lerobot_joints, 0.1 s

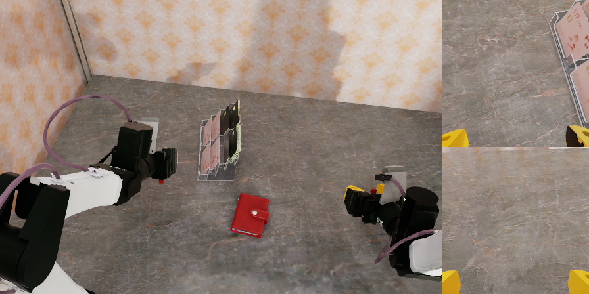R joints 2 100 26 53 -19 2, 404 -240 80, 87 35 -35, 31 -94 -15, 68. L joints -6 84 40 9 -7 -11, 402 259 112, 80 -1 -60, 5 -100 7, 62. Camera -193 -1 868, 64 11 -76, 17 -99 0
{"right_j1.pos": 1.5, "right_j2.pos": 99.7, "right_j3.pos": 25.9, "right_j4.pos": 52.6, "right_j5.pos": -18.9, "right_j6.pos": 2.0, "right_grip.pos": 73, "left_j1.pos": -5.5, "left_j2.pos": 84.4, "left_j3.pos": 39.8, "left_j4.pos": 8.6, "left_j5.pos": -6.5, "left_j6.pos": -11.0, "left_grip.pos": 66}

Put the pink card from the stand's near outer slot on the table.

{"right_j1.pos": 3.9, "right_j2.pos": 104.7, "right_j3.pos": 31.8, "right_j4.pos": 55.5, "right_j5.pos": -31.4, "right_j6.pos": -2.6, "right_grip.pos": 65, "left_j1.pos": -5.2, "left_j2.pos": 85.8, "left_j3.pos": 49.0, "left_j4.pos": -4.6, "left_j5.pos": -0.9, "left_j6.pos": -14.8, "left_grip.pos": 58}
